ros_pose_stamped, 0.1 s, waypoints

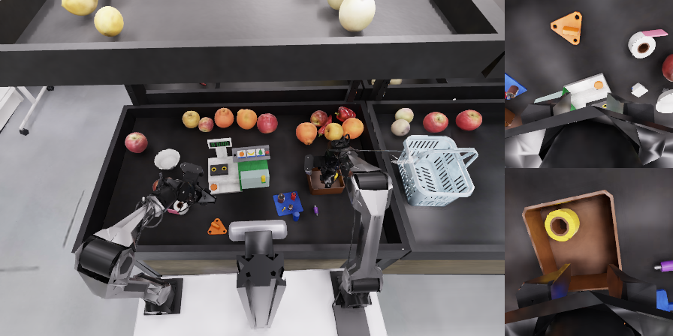R 429 -289 90, 13 1 -99, -98 16 -13, 44. L 303 180 202, 38 -15 -91, 35 94 -1, 49. Camera -160 -4 1084, 54 0 -84, -3 -100 -2
right_pose: {position: {x: 0.4293, y: -0.2889, z: 0.0904}, orientation: {x: -0.647, y: 0.760, z: -0.040, w: 0.051}}
right_gripper: {position: 0.0443}
left_pose: {position: {x: 0.3035, y: 0.1804, z: 0.2024}, orientation: {x: 0.170, y: 0.963, z: -0.043, w: 0.202}}
left_gripper: {position: 0.0486}

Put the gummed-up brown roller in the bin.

right_pose: {position: {x: 0.4079, y: -0.2590, z: 0.0873}, orientation: {x: -0.673, y: 0.738, z: -0.035, w: 0.040}}
right_gripper: {position: 0.0396}
left_pose: {position: {x: 0.3035, y: 0.1808, z: 0.2029}, orientation: {x: 0.169, y: 0.964, z: -0.044, w: 0.202}}
